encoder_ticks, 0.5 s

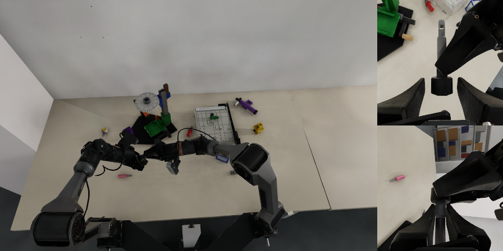R joints 42 115 -65 -67 -51 -45, 262 147 151, 1 97 -25, 9 25 96, 15. L joints -6 74 -44 -36 55 57, 245 175 151, 20 -49 -85, -70 -68 22, 47. Camera -130 5 992, 53 -3 -85, -6 -100 0
2524,3354,1311,1286,1462,1534,15,1978,2890,1542,1644,2669,2702,47

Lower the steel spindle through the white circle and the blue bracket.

2524,3354,1311,1286,1462,1534,0,1972,2892,1546,1643,2658,2704,44
